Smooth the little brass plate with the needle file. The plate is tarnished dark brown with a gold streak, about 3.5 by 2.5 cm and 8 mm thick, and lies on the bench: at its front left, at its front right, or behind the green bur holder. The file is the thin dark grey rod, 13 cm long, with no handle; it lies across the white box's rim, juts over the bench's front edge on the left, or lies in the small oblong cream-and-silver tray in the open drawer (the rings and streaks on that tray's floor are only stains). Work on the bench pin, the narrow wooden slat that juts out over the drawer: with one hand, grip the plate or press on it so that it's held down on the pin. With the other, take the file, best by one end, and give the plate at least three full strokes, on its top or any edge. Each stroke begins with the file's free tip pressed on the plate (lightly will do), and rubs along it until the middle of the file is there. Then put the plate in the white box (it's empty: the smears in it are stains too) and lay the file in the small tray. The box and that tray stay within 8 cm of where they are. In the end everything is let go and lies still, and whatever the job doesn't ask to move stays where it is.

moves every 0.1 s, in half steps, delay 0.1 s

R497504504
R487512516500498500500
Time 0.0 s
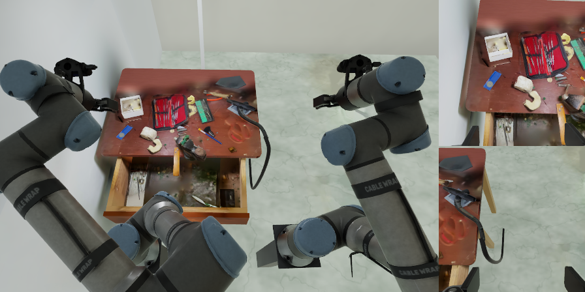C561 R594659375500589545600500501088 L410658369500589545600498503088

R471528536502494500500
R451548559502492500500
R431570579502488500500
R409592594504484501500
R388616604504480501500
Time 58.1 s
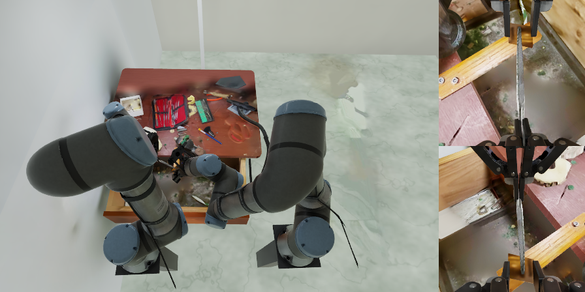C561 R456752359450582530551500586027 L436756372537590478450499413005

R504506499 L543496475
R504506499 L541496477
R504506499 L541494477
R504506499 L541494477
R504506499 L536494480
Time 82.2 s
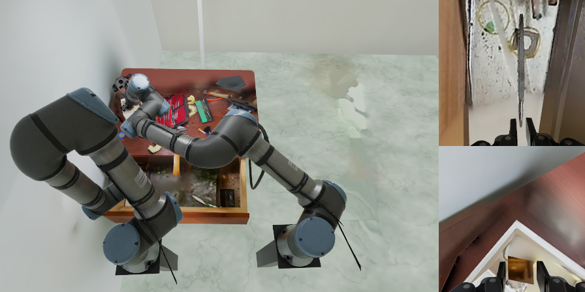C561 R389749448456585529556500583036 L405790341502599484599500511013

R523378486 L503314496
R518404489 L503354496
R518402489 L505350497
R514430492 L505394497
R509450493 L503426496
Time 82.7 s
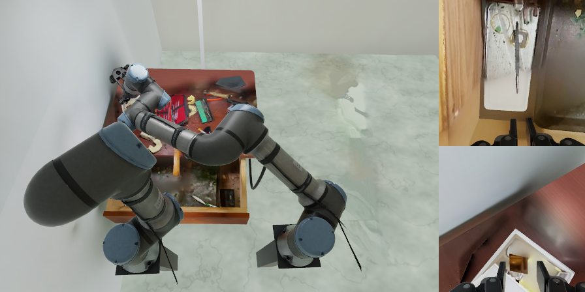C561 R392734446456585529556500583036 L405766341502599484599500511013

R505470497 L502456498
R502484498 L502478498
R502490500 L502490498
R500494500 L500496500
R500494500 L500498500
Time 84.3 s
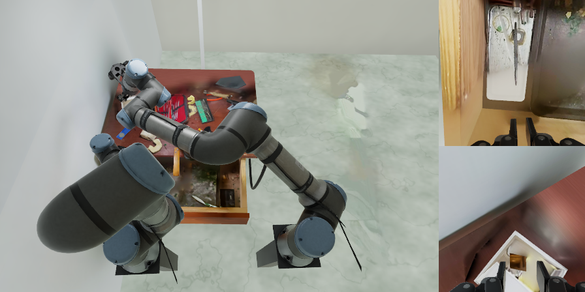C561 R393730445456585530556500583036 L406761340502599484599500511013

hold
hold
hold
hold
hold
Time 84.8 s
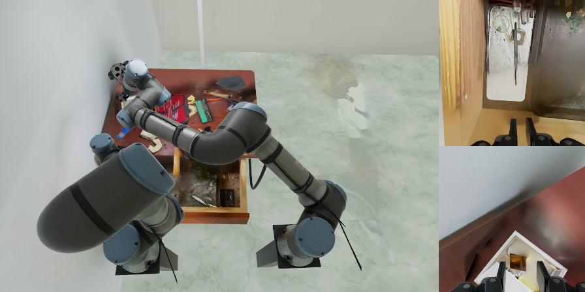C561 R393730445456585530556500583036 L406761340502599484599500511013

hold
hold
hold
hold
hold
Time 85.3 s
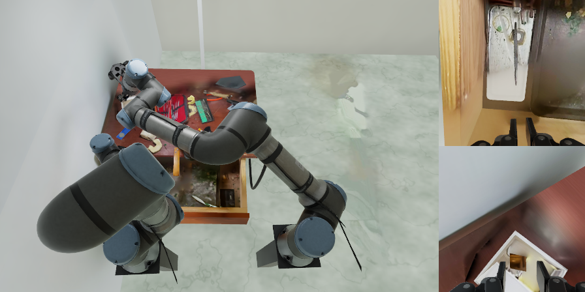C561 R393730445456585530556500583036 L406761340502599484599500511013

done
